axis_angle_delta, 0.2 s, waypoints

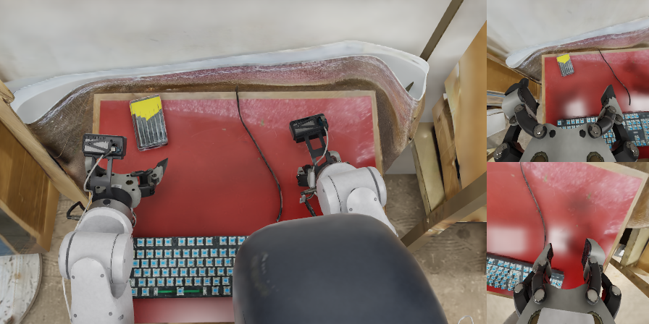R 443 -126 104, 49 7 -87, 16 -99 1, 57. L 465 231 225, 83 -16 -53, -18 -98 1, 121. Camera 79 66 1284, 32 -4 -95, -12 -99 0

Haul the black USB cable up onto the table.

right position: -0.3 4.8 -3.4; rotation: -0.13 0.99 0.07 7.9; gripper: 4.1
